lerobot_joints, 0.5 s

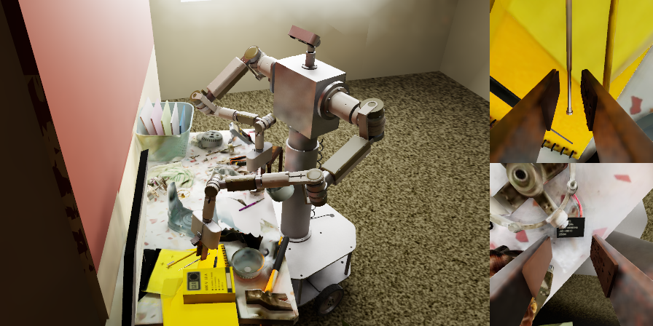R joints -39 83 -113 -122 -104 3, 200 -73 44, -8 -8 -99, -98 -18 9, 41. L joints 16 82 -49 -70 69 -49, 684 213 30, 21 1 -98, 7 -100 0, 22. Camera 1212 1299 1289, -46 -68 -56, -83 56 0
{"right_j1.pos": -39.1, "right_j2.pos": 83.2, "right_j3.pos": -112.8, "right_j4.pos": -122.4, "right_j5.pos": -103.6, "right_j6.pos": 3.0, "right_grip.pos": 49, "left_j1.pos": 16.5, "left_j2.pos": 82.0, "left_j3.pos": -48.9, "left_j4.pos": -69.7, "left_j5.pos": 69.5, "left_j6.pos": -48.7, "left_grip.pos": 26}

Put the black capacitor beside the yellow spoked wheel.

{"right_j1.pos": -39.8, "right_j2.pos": 83.1, "right_j3.pos": -112.4, "right_j4.pos": -122.8, "right_j5.pos": -103.4, "right_j6.pos": 2.7, "right_grip.pos": 49, "left_j1.pos": 16.5, "left_j2.pos": 82.0, "left_j3.pos": -48.9, "left_j4.pos": -69.7, "left_j5.pos": 69.5, "left_j6.pos": -48.7, "left_grip.pos": 27}
